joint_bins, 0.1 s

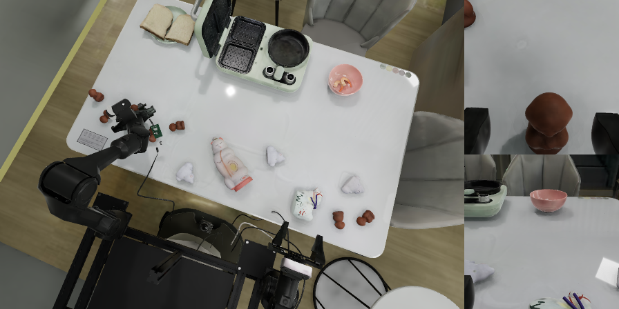R joints 0 -1 3 -1 7 0, 183 -290 183, 99 -1 -11, 0 -100 4, 84. L joints -6 103 -46 -93 -39 50, 380 389 76, 50 60 -62, 77 -64 1, 55. Camera 177 -74 944, 20 7 -98, 34 -94 0

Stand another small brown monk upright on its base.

128 128 128 128 128 128 255 127 126 129 128 127 128 169
